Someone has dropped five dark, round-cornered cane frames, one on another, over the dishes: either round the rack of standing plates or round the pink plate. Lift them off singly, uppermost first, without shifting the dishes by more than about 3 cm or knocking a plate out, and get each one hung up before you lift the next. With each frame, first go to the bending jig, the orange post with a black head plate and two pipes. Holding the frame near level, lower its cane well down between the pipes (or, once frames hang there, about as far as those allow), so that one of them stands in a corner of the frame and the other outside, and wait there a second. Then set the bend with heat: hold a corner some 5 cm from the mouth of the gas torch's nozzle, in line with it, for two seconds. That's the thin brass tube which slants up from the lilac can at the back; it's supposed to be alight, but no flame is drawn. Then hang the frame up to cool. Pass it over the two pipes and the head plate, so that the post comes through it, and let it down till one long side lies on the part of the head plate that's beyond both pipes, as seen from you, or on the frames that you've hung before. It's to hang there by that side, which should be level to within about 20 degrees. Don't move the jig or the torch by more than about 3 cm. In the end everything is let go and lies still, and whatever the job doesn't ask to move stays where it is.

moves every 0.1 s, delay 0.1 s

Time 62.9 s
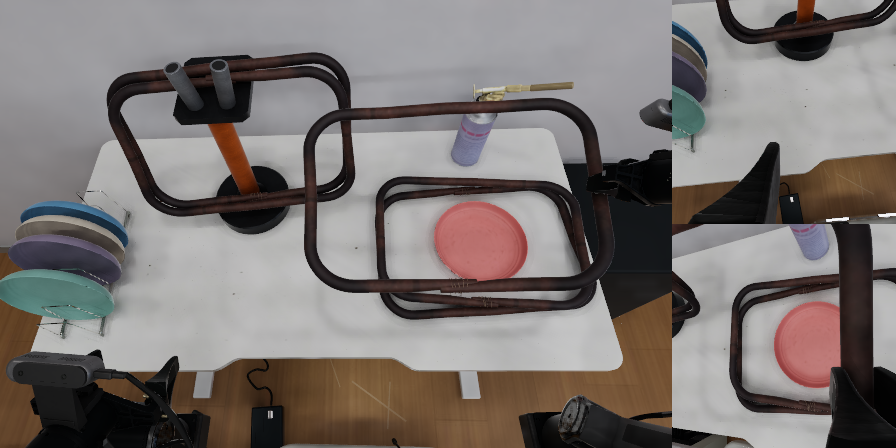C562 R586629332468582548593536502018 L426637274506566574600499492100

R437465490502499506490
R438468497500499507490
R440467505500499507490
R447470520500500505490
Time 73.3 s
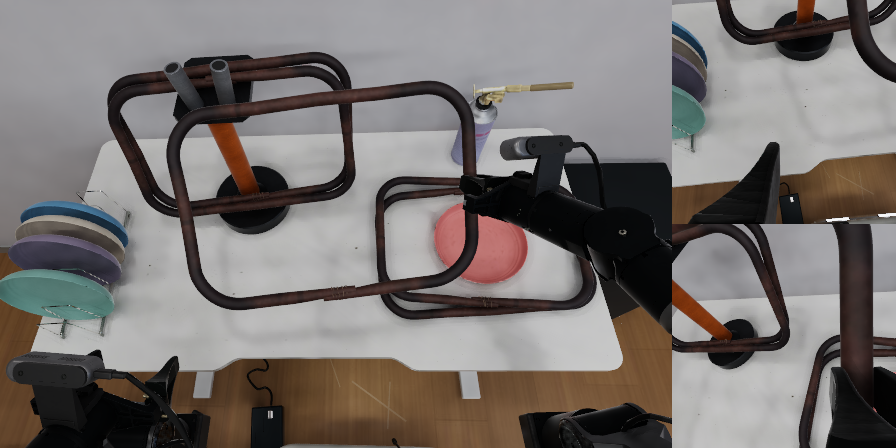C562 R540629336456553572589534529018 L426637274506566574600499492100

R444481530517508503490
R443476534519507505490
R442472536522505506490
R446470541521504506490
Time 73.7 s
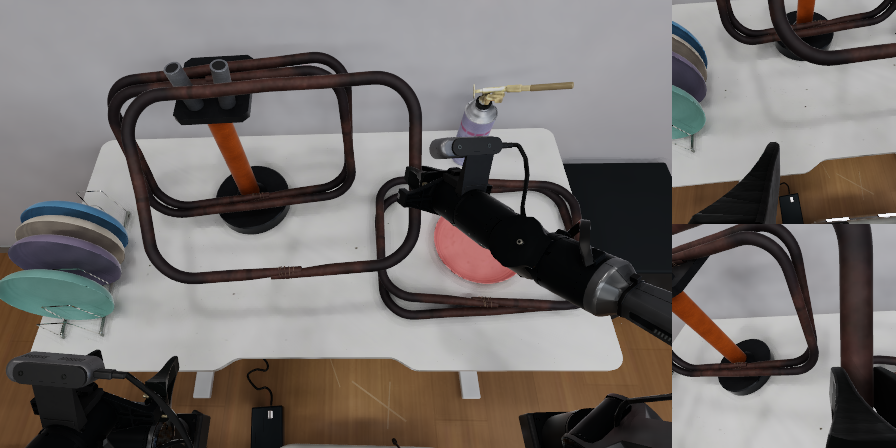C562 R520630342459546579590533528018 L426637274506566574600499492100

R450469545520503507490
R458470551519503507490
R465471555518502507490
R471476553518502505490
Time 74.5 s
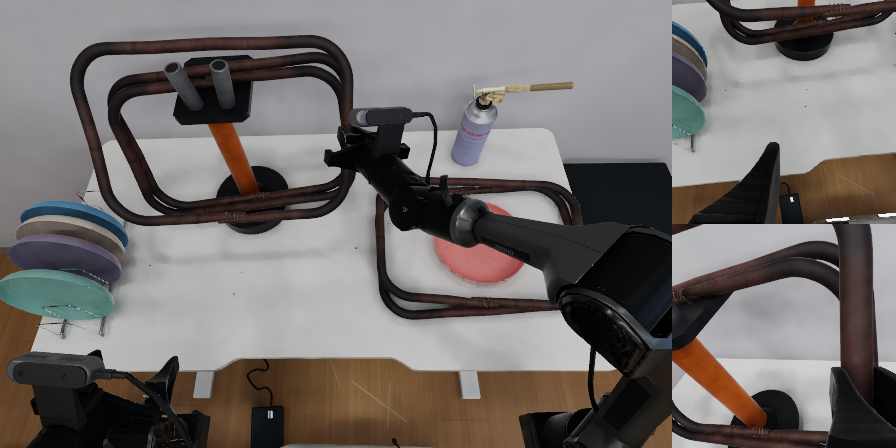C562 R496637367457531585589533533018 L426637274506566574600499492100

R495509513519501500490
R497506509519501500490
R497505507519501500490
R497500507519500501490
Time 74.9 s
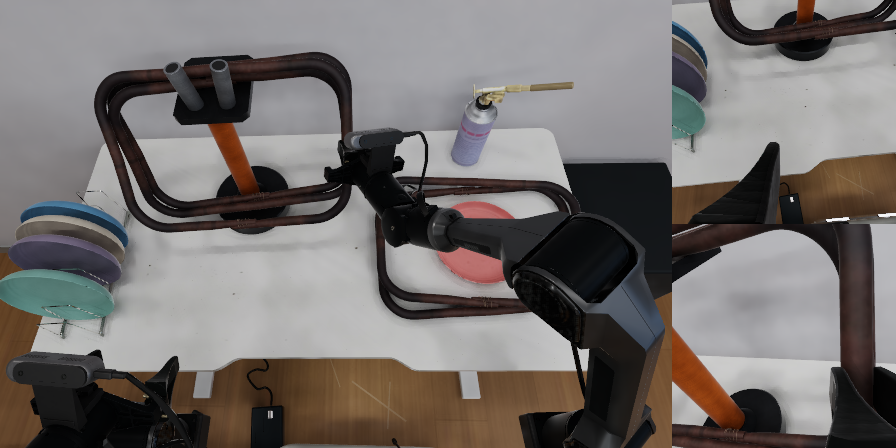C562 R496649370459526588590527534018 L426637274506566574600499492100

R497501507517500500490
R498502506515499500490
R498503506514499499490
R498501505512498499490
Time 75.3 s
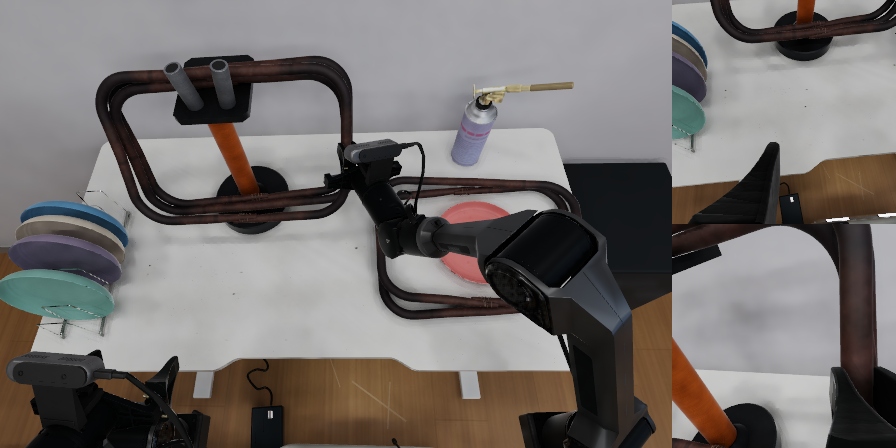C562 R496652372460515591590524536018 L426637274506566574600499492100

R497501504510498499490
R497499502507498498490
R497498501506498498490
R497497500505498498490
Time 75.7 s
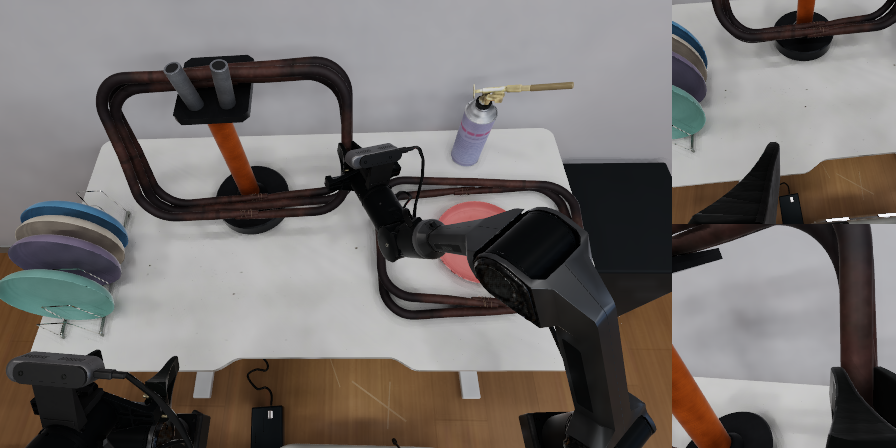C562 R496653373460510591590523537018 L426637274506566574600499492100

R497497500505498498490
R497497500505498498490
R497497500505498498490
R497497500504499498490
R497497499503499498490
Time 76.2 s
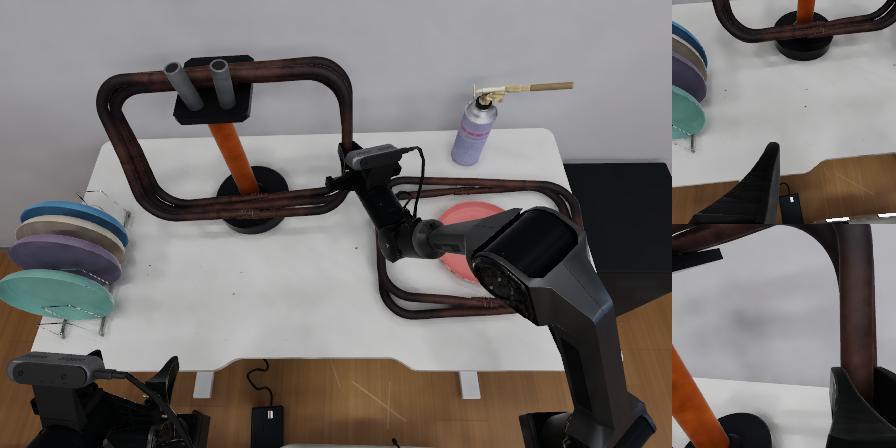C562 R496653373460508591590522538018 L426637274506566574600499492100

R497497499503499498490
R497497499
R497497499
R498496499
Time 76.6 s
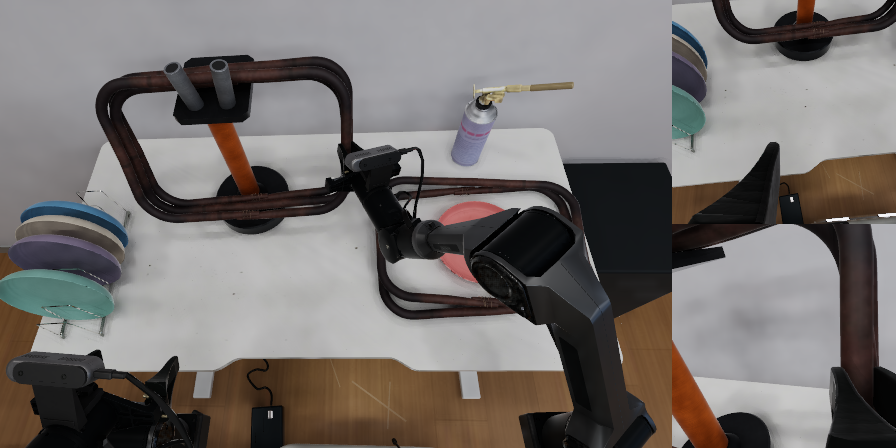C562 R495654373459508591590521539018 L426637274506566574600499492100

R500496500
R501495501
R501495501
R501495501500501503490
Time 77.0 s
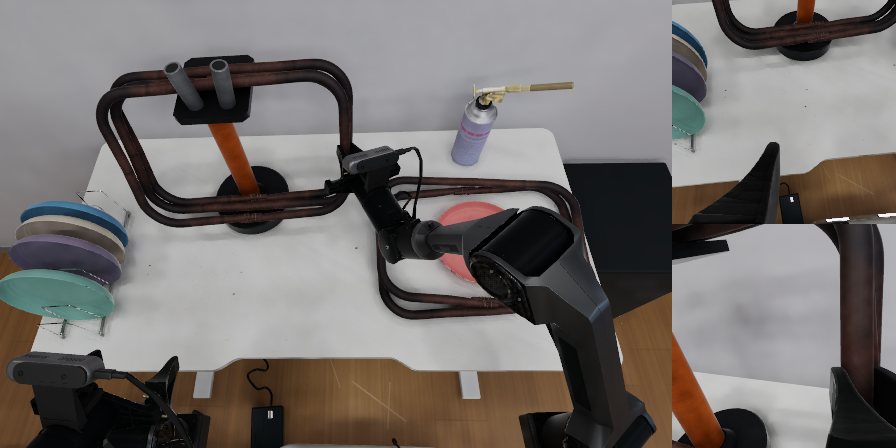C562 R495654373459508591590517540018 L426637274506566574600499492100

R501496501500501503490
R501496501
R501496501
R500496501
R501496501
R500496501
R500497501
R500497500
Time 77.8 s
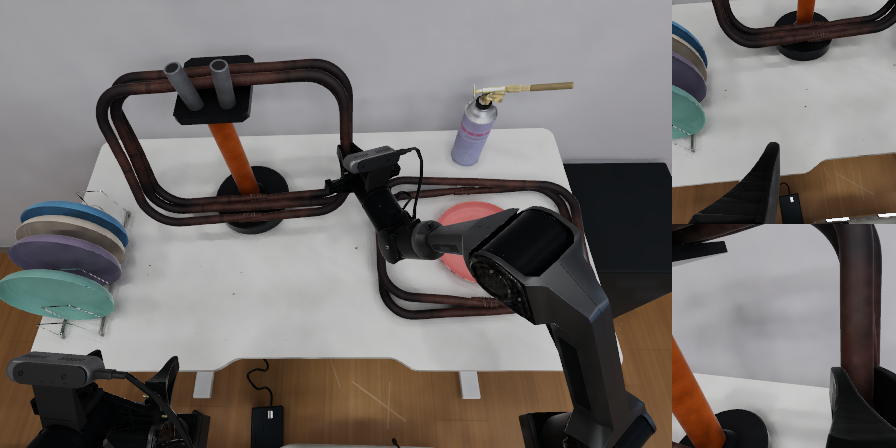C562 R495654373459508591590519539018 L426637274506566574600499492100

R500497501
R500497501
R500497500500500500525
R500497500500500500525
R500498500500500500519
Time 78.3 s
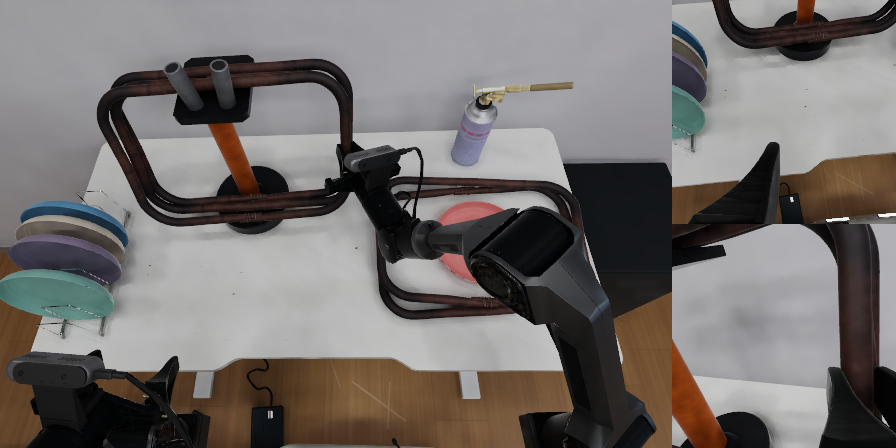C562 R495653373460506591590522538030 L426637274506566574600499492100

R500506498500499496500
R499511497499498494500
R499511498499499495500
R499510497499499495500
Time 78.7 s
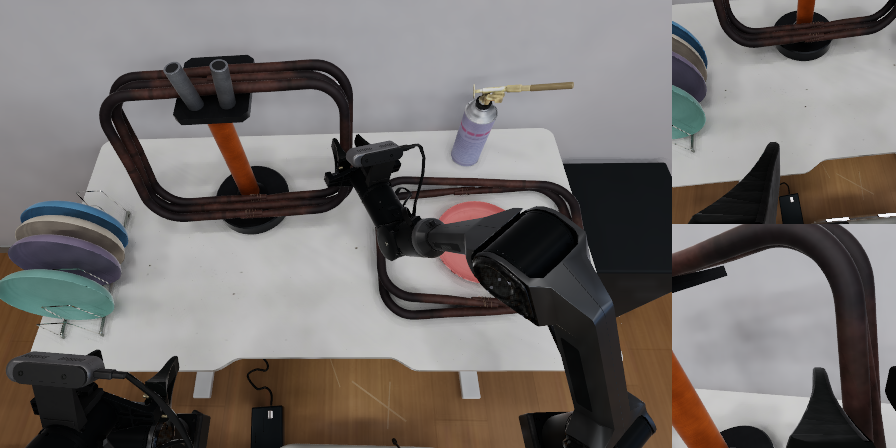C562 R496650374460504592590523538041 L426637274506566574600499492100

R499510497498499496500
R500510497498499497500
R502508492497499498500
R505505487497498498500
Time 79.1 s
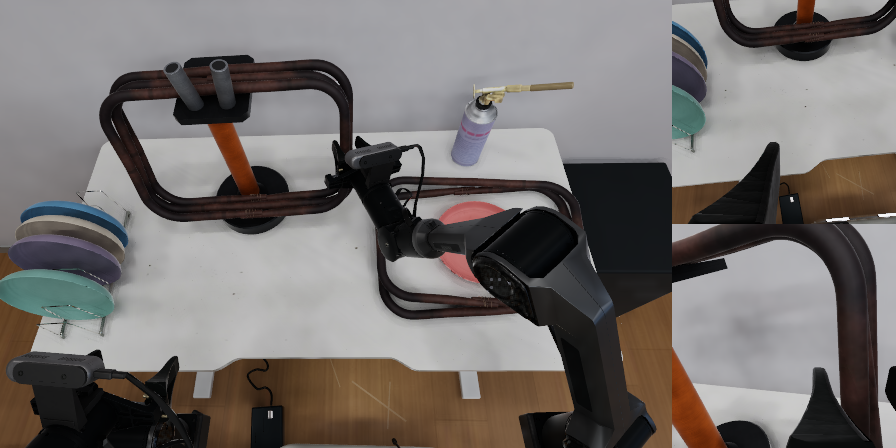C562 R496652373460506591590520538041 L426637274506566574600499492100

R512498476495498497500
R517488467495498496500
R530486465493500493500
R540490467491502489500
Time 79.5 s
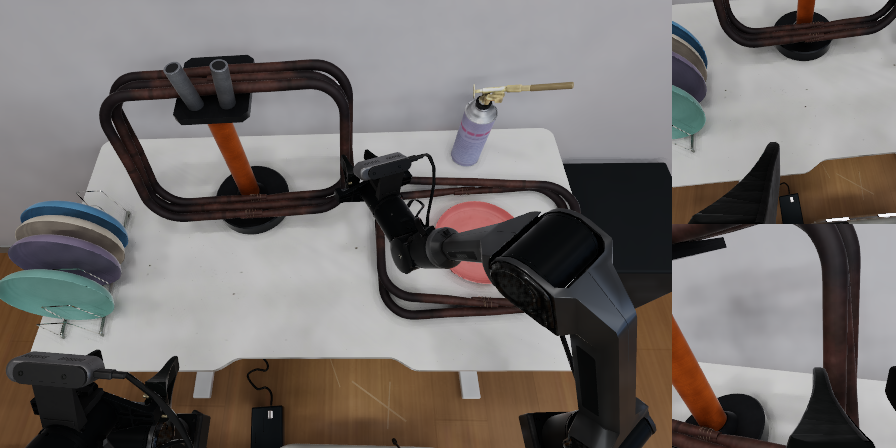C562 R501653365459514590590517539041 L426637274506566574600499492100

R555502475487505484500
R566511481484508481500
R576517485481510480500
R580520485479510481500
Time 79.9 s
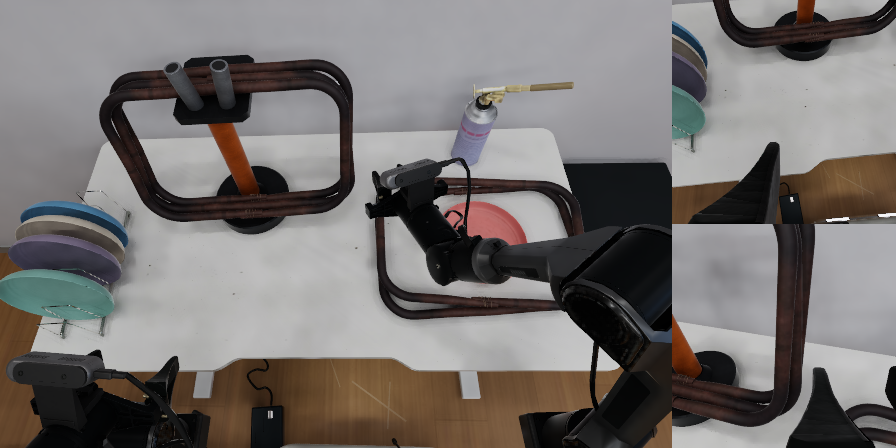C562 R517653356466534588594505534041 L426637274506566574600499492100

R581521483478510483500
R582521481477510485500
R581521480477510489500
R581521479476510493500
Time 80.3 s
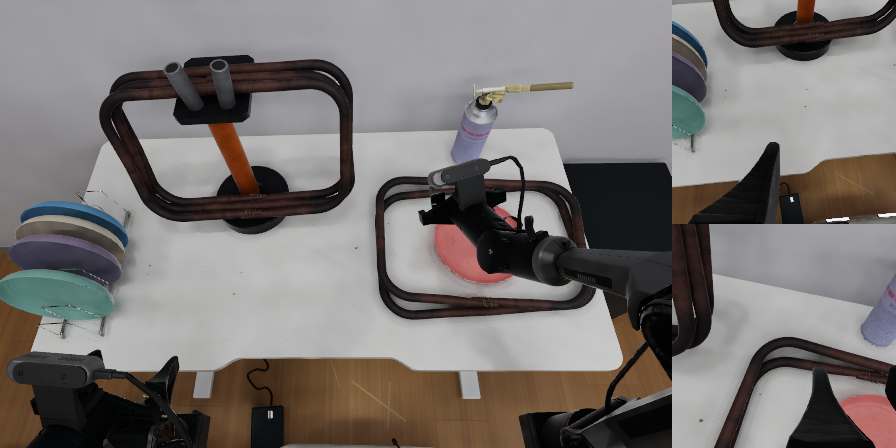C562 R544660351485559579597492525041 L426637274506566574600499492100

R580521479476511497500
R578521478476511500500
R576520479478511505500
R575517481480512508500
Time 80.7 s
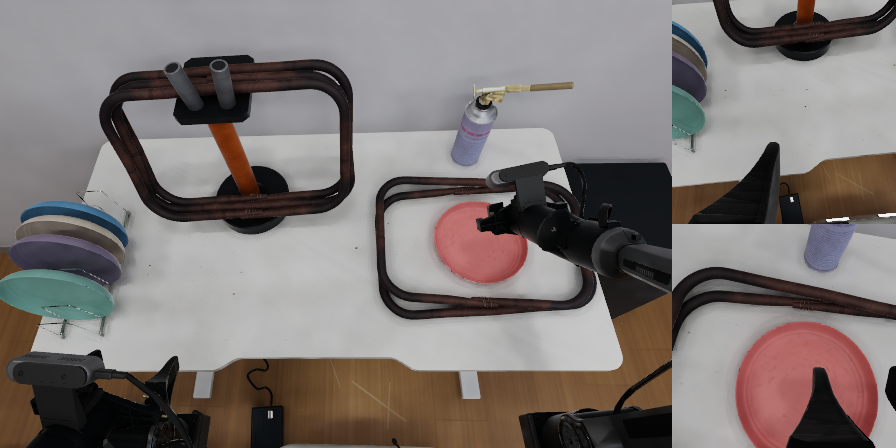C562 R571668344497580561599492515041 L426637274506566574600499492100

R574515485484511513500
R573517485486512517500
R573518484490510520500
R572517485494510522500
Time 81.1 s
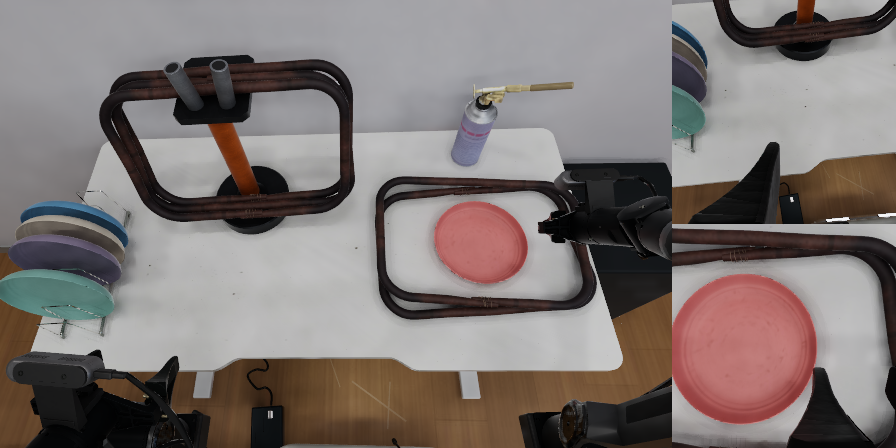C562 R597674337494590544600506501041 L426637274506566574600499492100

R569515487500508523500
R566514488504507523500
R551509492506505519500
R538505495507503514500
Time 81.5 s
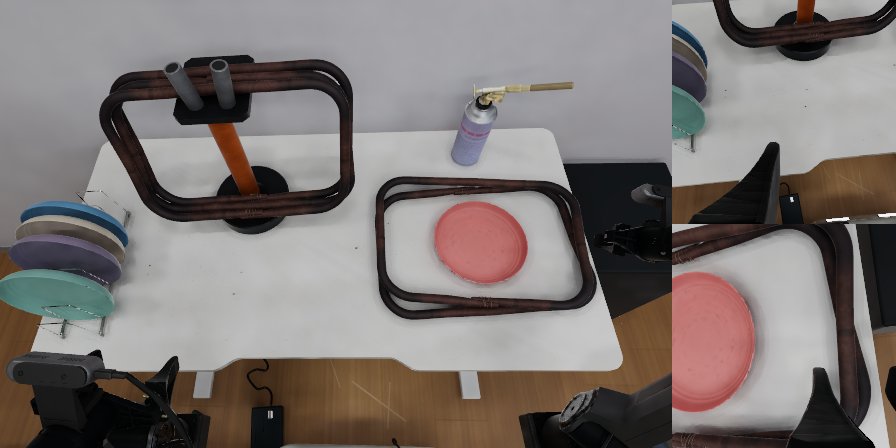C562 R622681332478588543595529490041 L426637274506566574600499492100

R519500499506501508500
R507497502504501505500
R501495505503501503500
R500495506503501502500
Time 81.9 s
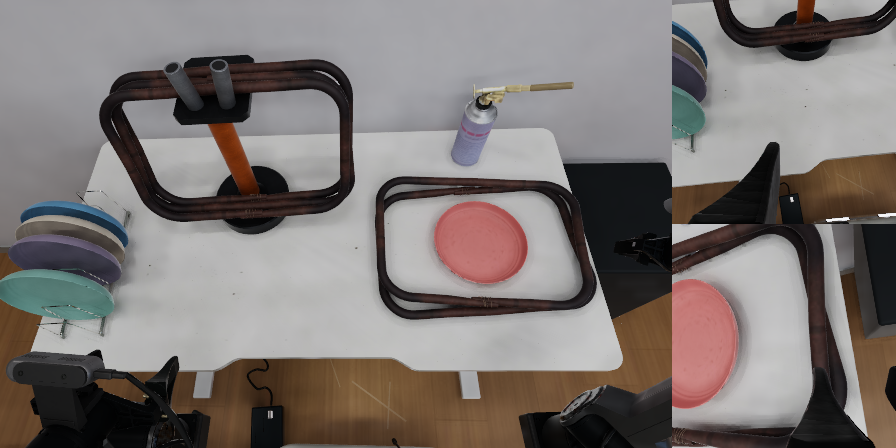C562 R628683329472584546593536490041 L426637274506566574600499492100

R500496505502501502500
R501496505502501502500
R501496504
R500498502
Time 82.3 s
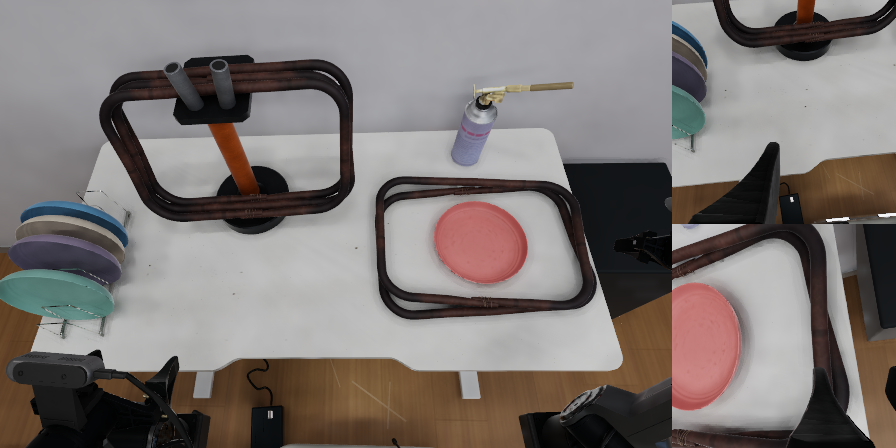C562 R628683330471583547592537491041 L426637274506566574600499492100

R500499501
hold
hold
hold
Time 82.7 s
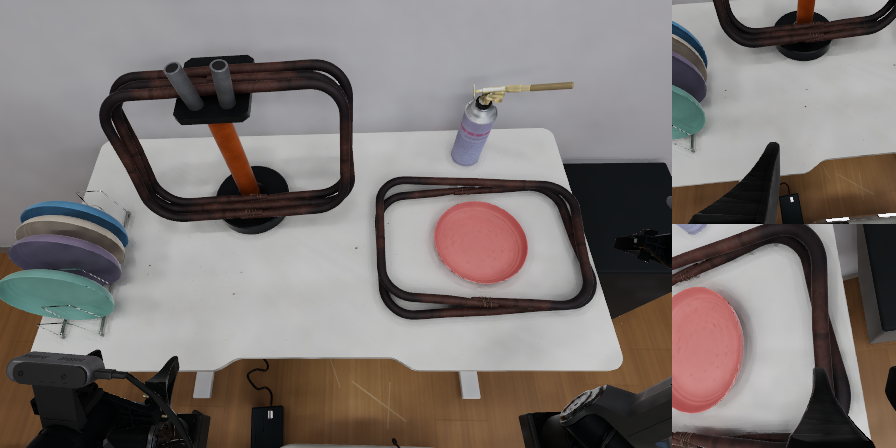C562 R628682331471583548592538490041 L426637274506566574600499492100

R498505503
R497511507
R492523514
R489533521
R488538525
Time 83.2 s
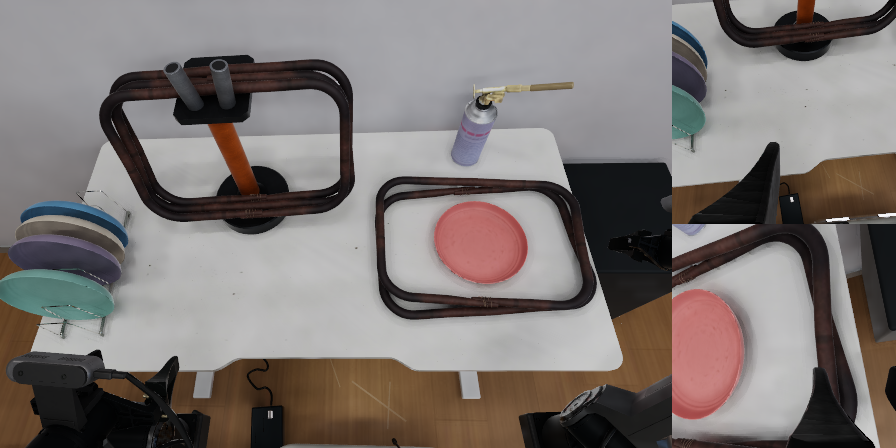C562 R627686333469582548591541489041 L426637274506566574600499492100

R488539525
R491533521
R493527518
R495521514
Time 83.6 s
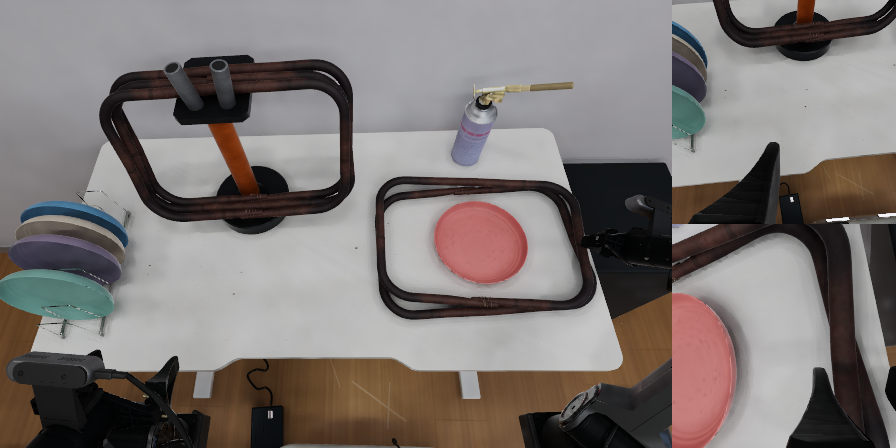C562 R622699340469582548591541489041 L426637274506566574600499492100

R496517512
R498513509
R499510507
R500506504499499498460
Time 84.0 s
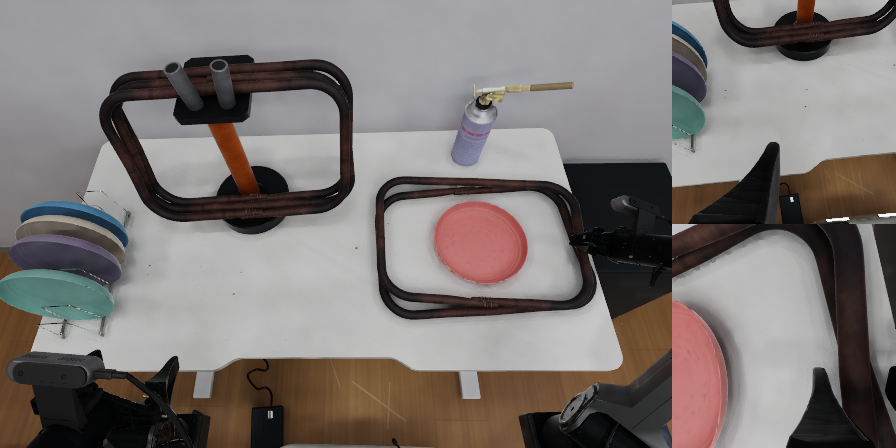C562 R620704343469582548591541489041 L426637274506566574600499492100

R500503503499499498460
R500501502500499498473
R500501500499499498482
R500501500499498498482
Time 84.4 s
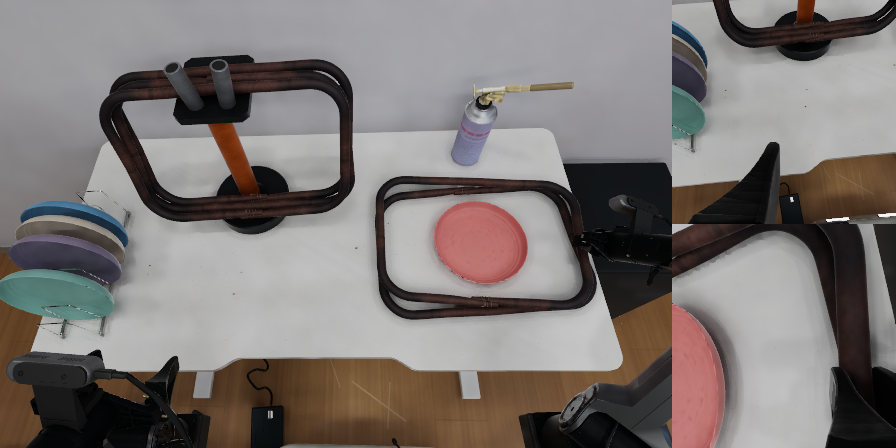C562 R620705344469582548591540489018 L426637274506566574600499492100

R500501500499499498482
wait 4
R501499500
R500496500
R500485500
R500474500501500500490
R498458497
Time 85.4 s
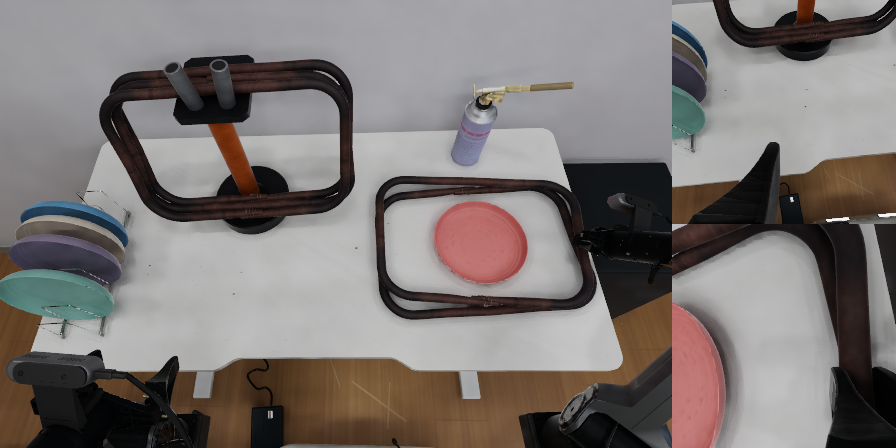C562 R620703344471583547592538490018 L426637274506566574600499492100

R494445494503500502490
R487435490504500505490
R481429486505500507490
R476426483505499509490
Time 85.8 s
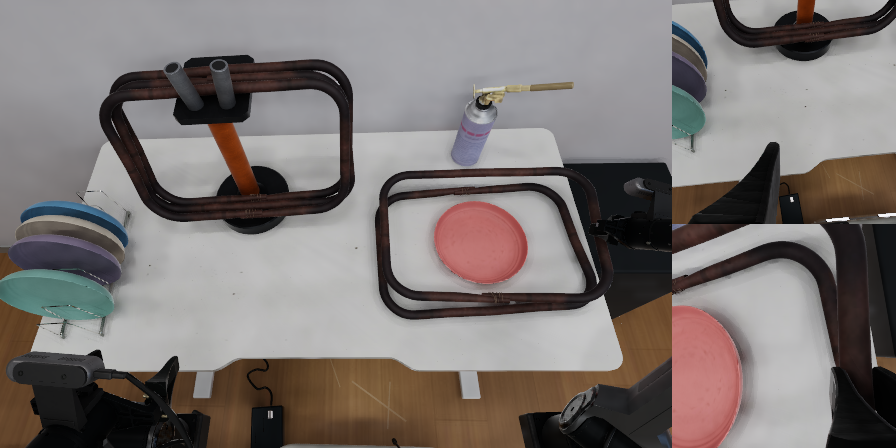C562 R622687343476584549594532492018 L426637274506566574600499492100

R475425481505499509490
R475429480505499508490
R475433480505499508490
R478448483503500508490
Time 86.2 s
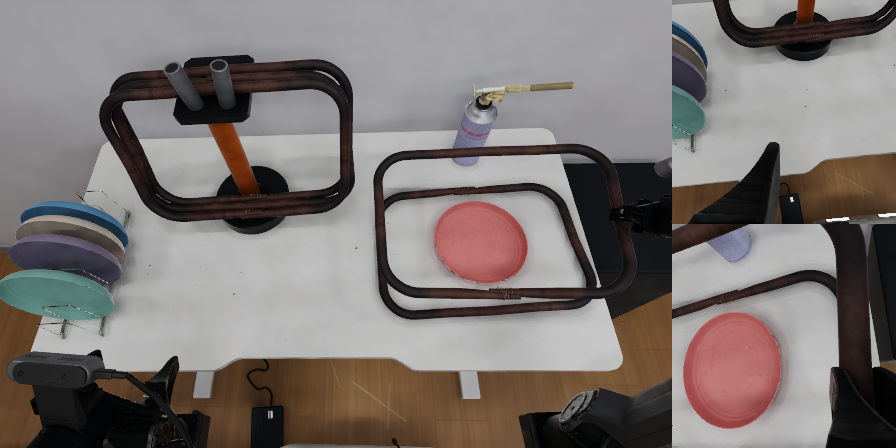C562 R618664339474581553595532496018 L426637274506566574600499492100

R481461485502500508490
R485477490501500508490
R488487493500501508490
R489493495500501508490
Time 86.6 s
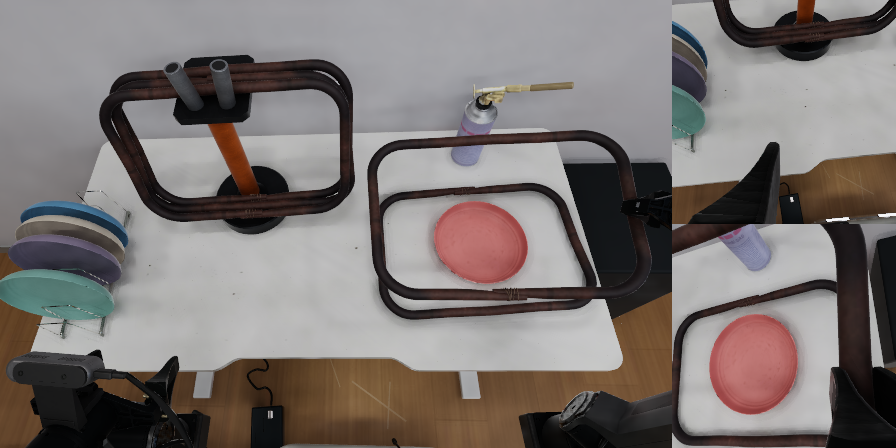C562 R615653336473579555594533498018 L426637274506566574600499492100

R490494496500501507490
R490494497500501507490
R490494497500501507490
R492495498500501506490
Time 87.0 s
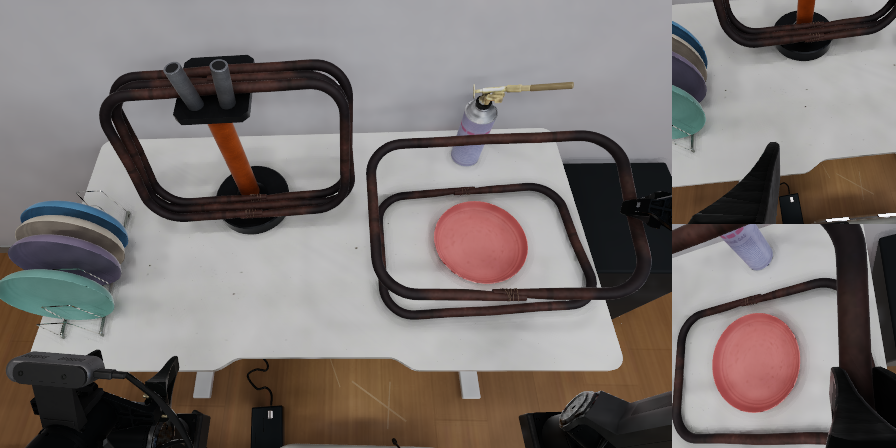C562 R614653335472579555594534498018 L426637274506566574600499492100

R494496499501501505490
R497497500501501503490
hold
hold
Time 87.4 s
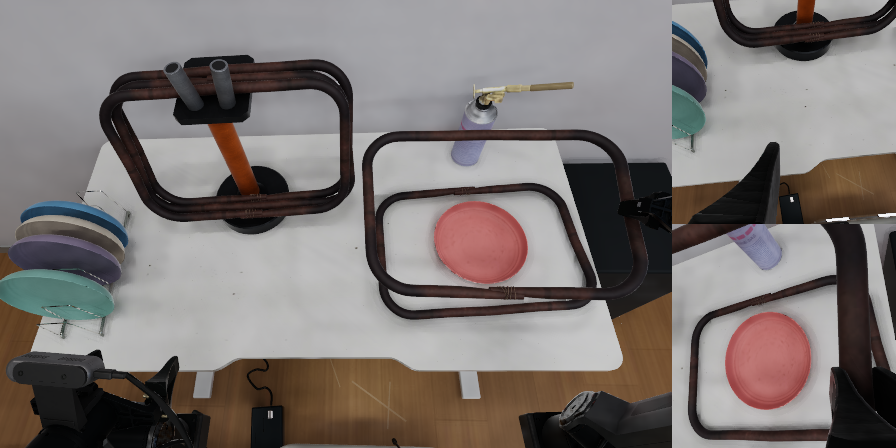C562 R613652334469578555592539497018 L426637274506566574600499492100

hold
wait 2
R494494499
R488487497500501499490
R473474494500502498490
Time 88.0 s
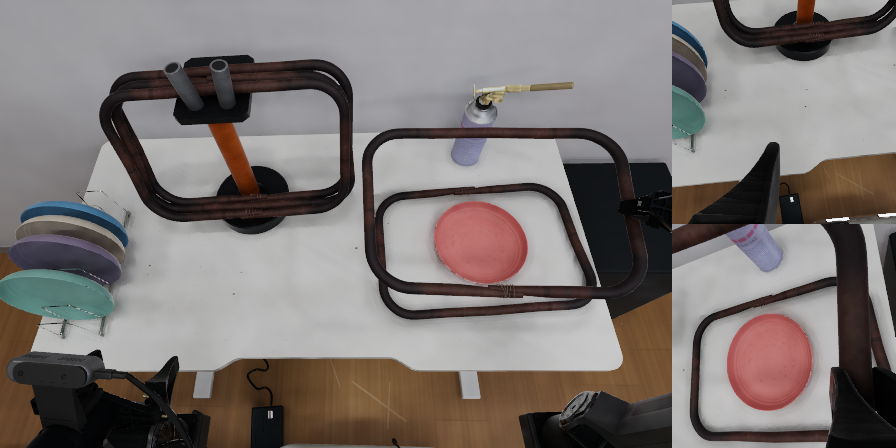C562 R612651334469577556592539497018 L426637274506566574600499492100

R460464491501502497490
R449458489501501496490
R445456488502500496490
R442458490503500497490
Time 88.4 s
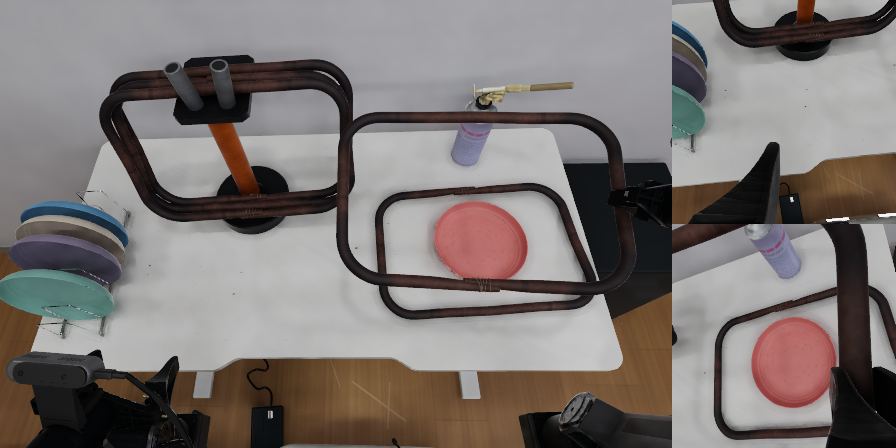C562 R599638332473576559593537496018 L426637274506566574600499492100

R440459491503499499490
R439461493503498501490
R439462496503497503490
R440463502502497504490
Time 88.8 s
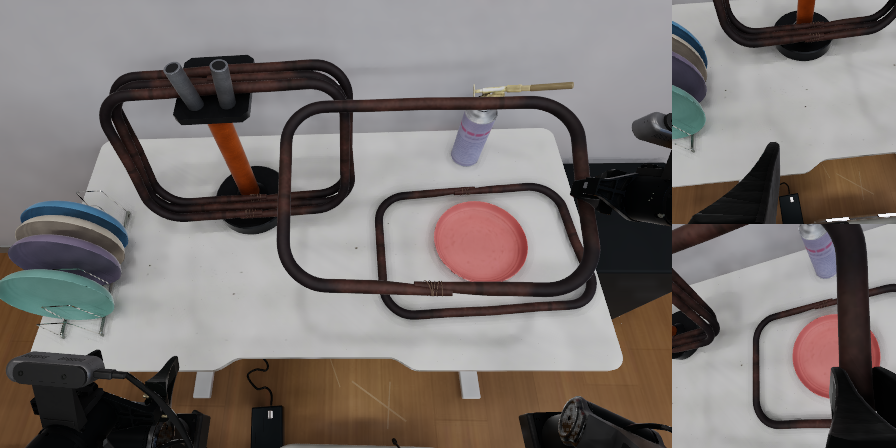C562 R577625328470575559593538500018 L426637274506566574600499492100

R440463508502496505490
R447465521502498505490
R452467533503500504490
R463472548504502502490
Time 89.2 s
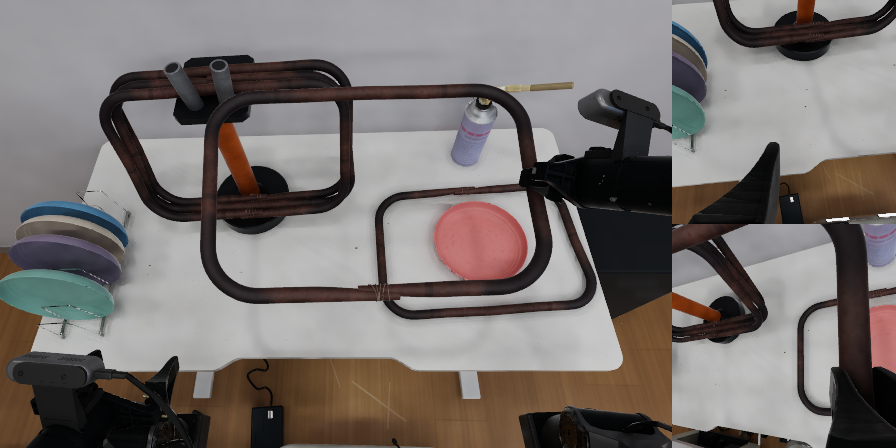C562 R556615328460574554590544506018 L426637274506566574600499492100

R472476559505504500490
R484480565507504499490
R492482568508503499490
R498486561508503499490
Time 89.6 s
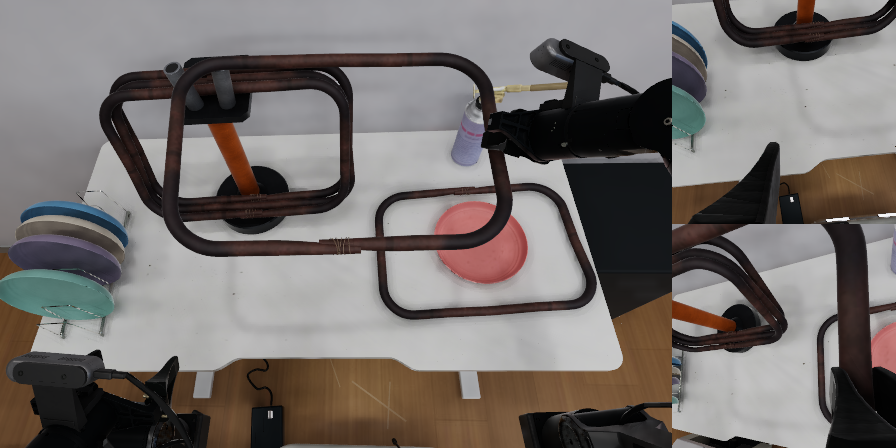C562 R546612342459576551589545504018 L426637274506566574600499492100

R500489554507502499490
R502497538505502497490
R503503526503502496490
R503510515502502496490
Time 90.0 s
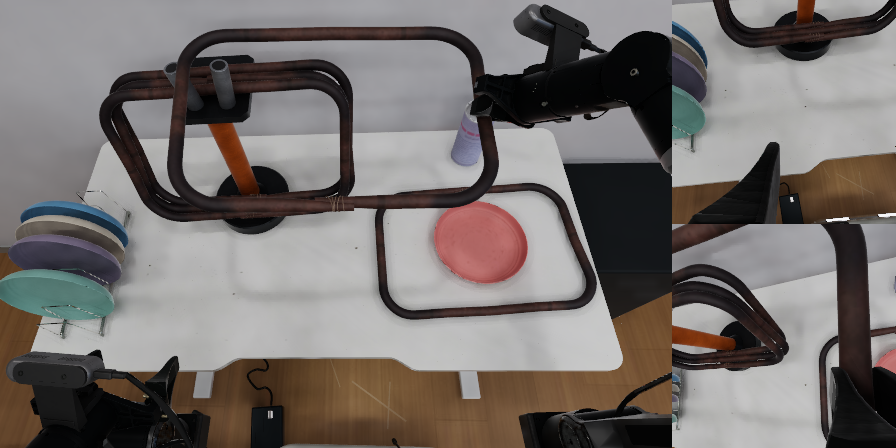C562 R545612355460576552589545503018 L426637274506566574600499492100

R502513509501502496490
R501514507501502496490
R500516506502501497490
R500512508503501498490
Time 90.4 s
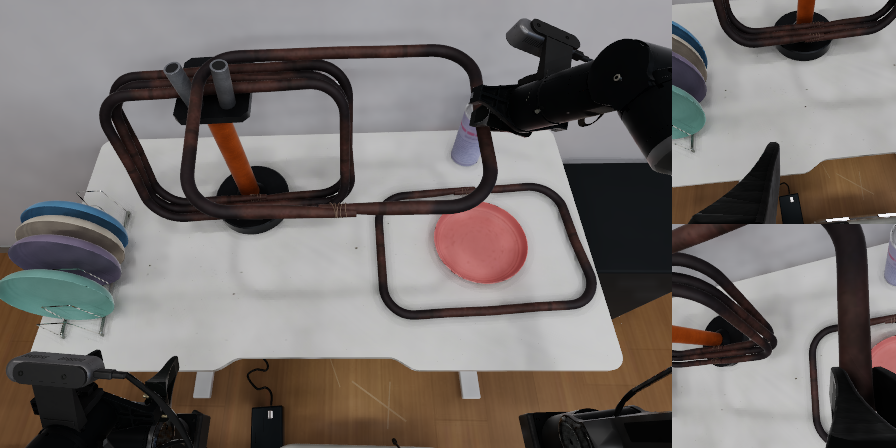C562 R546619354464580547591542499018 L426637274506566574600499492100

R500507510505501498490
R500499513507501498490
R500495513507500499490
R500494513507500499490
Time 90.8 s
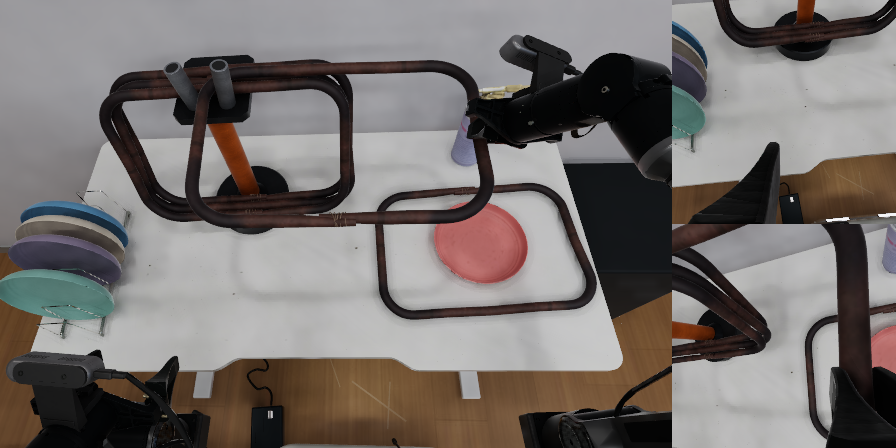C562 R546623353464582545591541498018 L426637274506566574600499492100

R500494513507500498490
R499494512507500498490
R500494512507500499490
R500494511506500499490
R501495509505500499490
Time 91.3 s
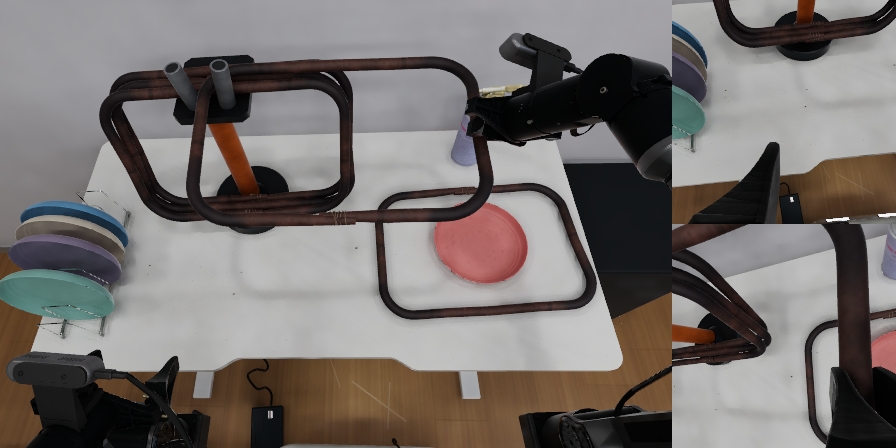C562 R546622354465581547591540499018 L426637274506566574600499492100

R500497505
R500497503
R500498501
hold
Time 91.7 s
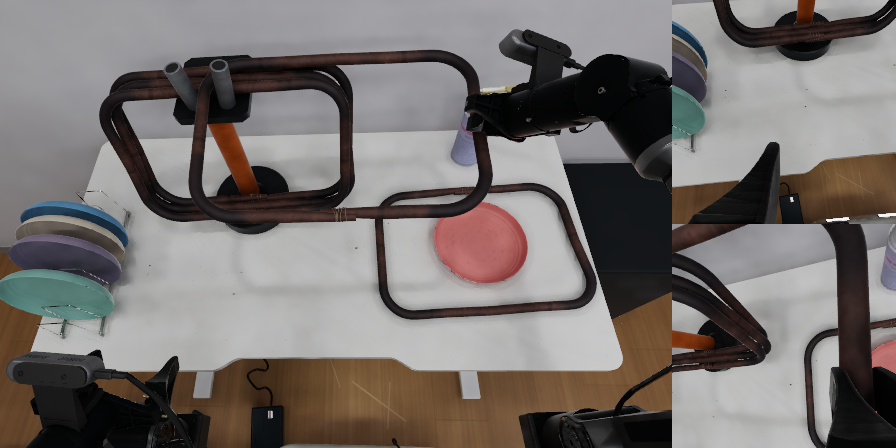C562 R546622356465579550592540500018 L426637274506566574600499492100

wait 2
R500494501
R500490503501500500490
R500480505503500501490
R500475505504500502490
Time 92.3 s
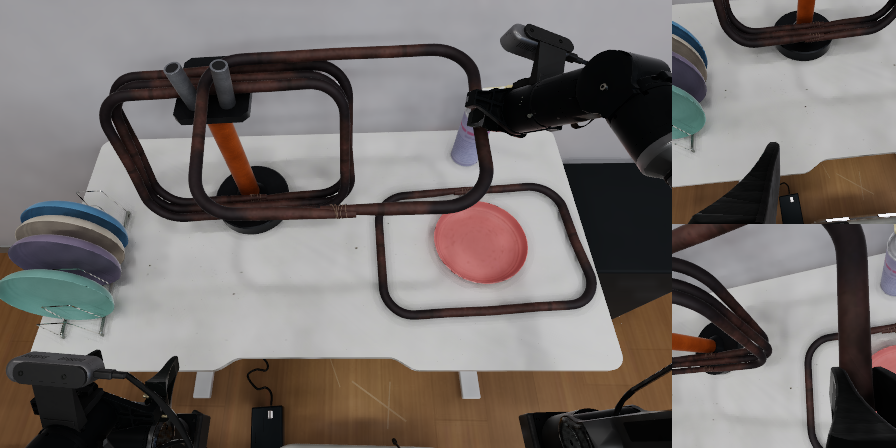C562 R547619357465578552592540502018 L426637274506566574600499492100

R500472503505500504490
R499472501505500504490
R500477489504500504490
R500479478504500504490
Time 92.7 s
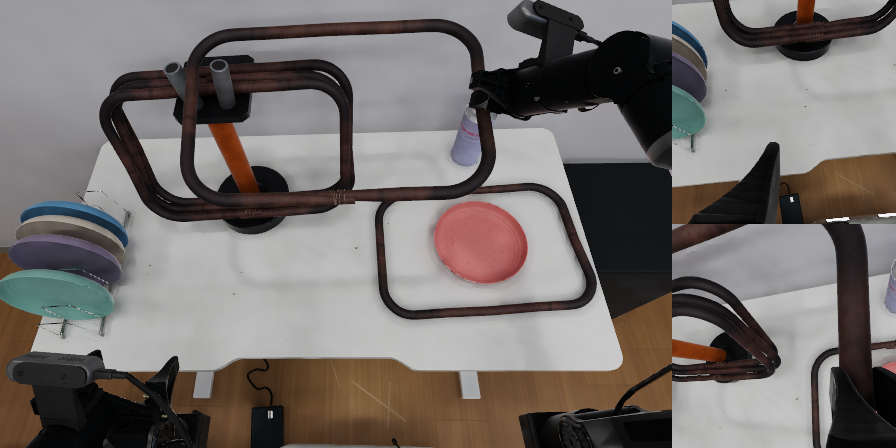C562 R546612359464574556591541505018 L426637274506566574600499492100

R501485460503500504490
R501492448502500503490
R508501449
R514506455501500501490
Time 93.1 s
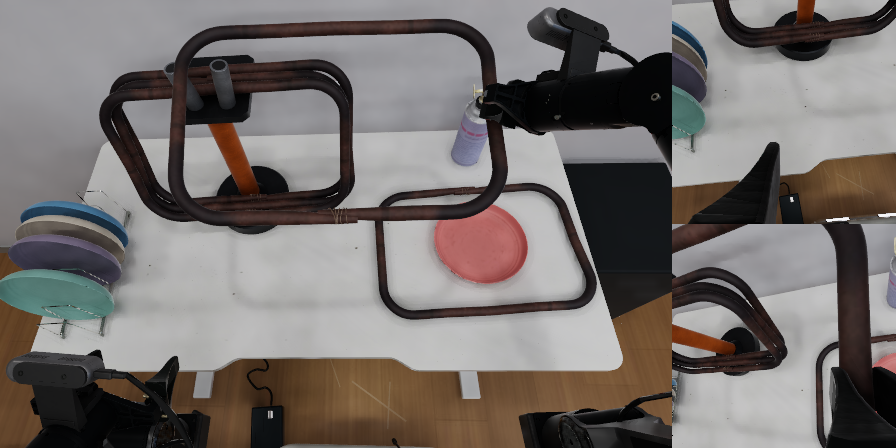C562 R547607347462571559590542507018 L426637274506566574600499492100

R530515475501501499490
R544521492500502498490
R556526506
R560529512499501499490
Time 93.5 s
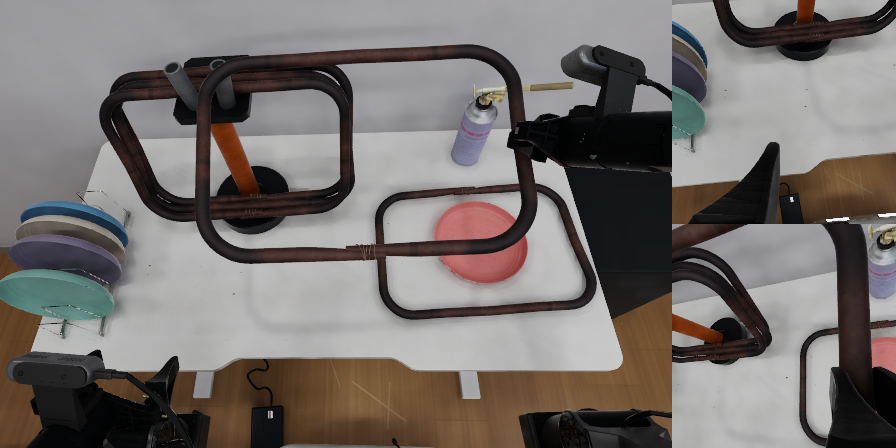C562 R558611339465571560592539507018 L426637274506566574600499492100

R560533514
R559536514498498502490
R558537513500497504490
R557536513501496506490
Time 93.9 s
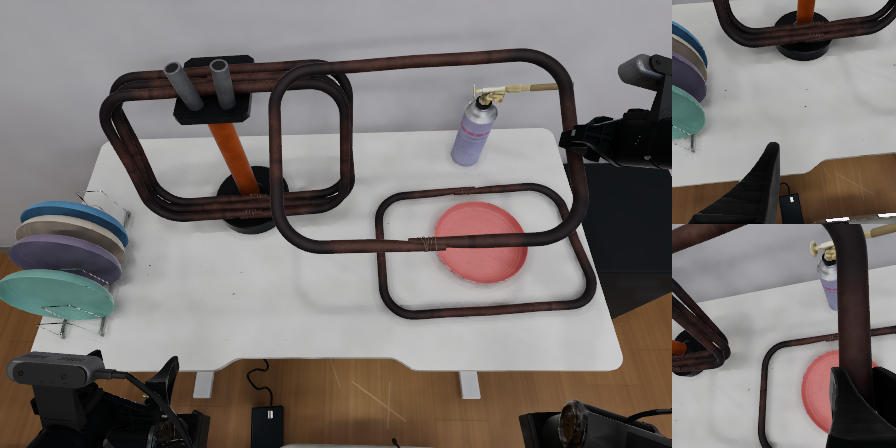C562 R580620346468571562593536506018 L426637274506566574600499492100

R556535513504495507490
R555533513506494508490
R553530514510493508490
R552527514513493508490
